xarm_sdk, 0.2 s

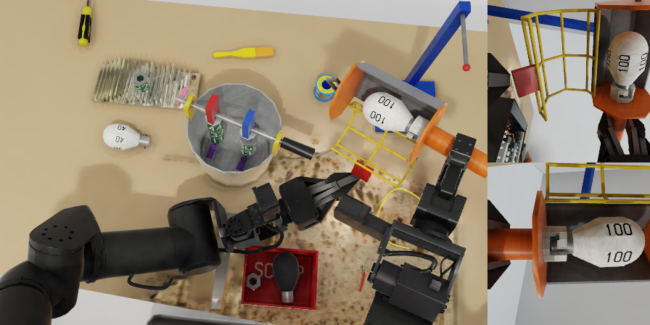R 412 -283 360, 94 -35 -3, 9 17 98, 30. L 399 -162 179, 48 -86 15, -87 -47 13, 0. Camera 159 1 1087, 27 3 -96, 10 -99 0
right.set_servo_cartesian([411.6, -282.5, 359.7, 91.7, 10.9, 70.0])
right.set_gripper_position(239)
left.set_servo_cartesian([399.0, -161.9, 179.0, 40.0, -78.6, 78.6])
left.set_gripper_position(0)

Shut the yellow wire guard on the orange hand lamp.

right.set_servo_cartesian([411.6, -282.8, 360.2, 91.7, 10.9, 69.9])
right.set_gripper_position(0)
left.set_servo_cartesian([394.3, -157.5, 193.3, 42.3, -78.5, 75.9])
left.set_gripper_position(1)
